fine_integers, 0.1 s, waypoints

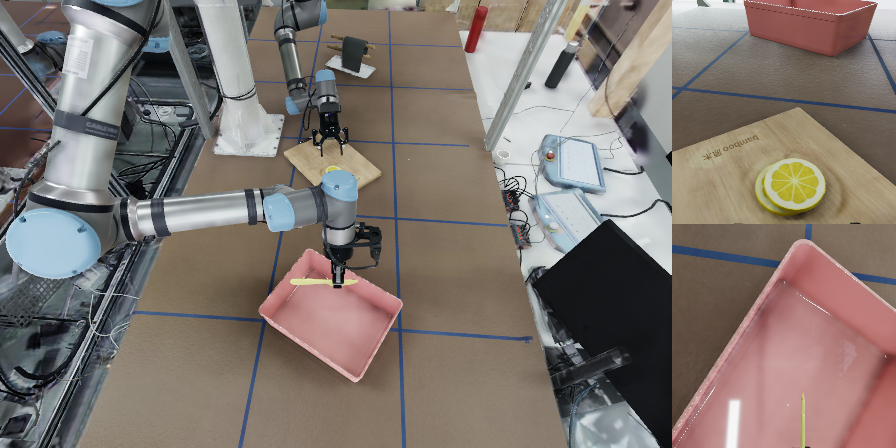R 411 -748 170, 1 -27 -96, 5 -96 27, 3. L 350 -150 54, 14 -82 -56, -99 -17 1, 73. Camera 434 -1137 996, -4 57 -82, 100 7 0
41114,-74815,16997,28694,718,6,333,35008,-15004,5360,17890,-14997,9448,7339

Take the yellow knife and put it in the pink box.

40406,-80130,16868,27914,344,122,24,34760,-15137,5371,17853,-15076,9466,7433
